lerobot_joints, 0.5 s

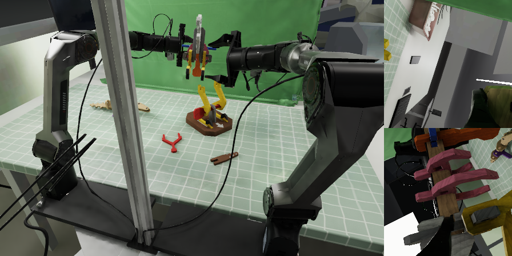R joints 13 71 -53 83 48 18, 285 -60 318, 42 87 -25, -46 -3 -89, 82. L joints -10 111 -94 -90 54 -6, 486 33 299, 45 -88 -15, 29 -1 96, 24. Camera -390 -207 531, 81 25 -54, 29 -96 0
{"right_j1.pos": 12.7, "right_j2.pos": 70.6, "right_j3.pos": -53.5, "right_j4.pos": 82.9, "right_j5.pos": 47.7, "right_j6.pos": 17.6, "right_grip.pos": 82, "left_j1.pos": -9.5, "left_j2.pos": 111.5, "left_j3.pos": -94.1, "left_j4.pos": -89.8, "left_j5.pos": 53.9, "left_j6.pos": -5.8, "left_grip.pos": 24}

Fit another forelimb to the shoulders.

{"right_j1.pos": 8.9, "right_j2.pos": 68.5, "right_j3.pos": -52.6, "right_j4.pos": 80.8, "right_j5.pos": 52.0, "right_j6.pos": 19.3, "right_grip.pos": 82, "left_j1.pos": -9.5, "left_j2.pos": 111.5, "left_j3.pos": -94.1, "left_j4.pos": -89.8, "left_j5.pos": 53.9, "left_j6.pos": -5.8, "left_grip.pos": 0}
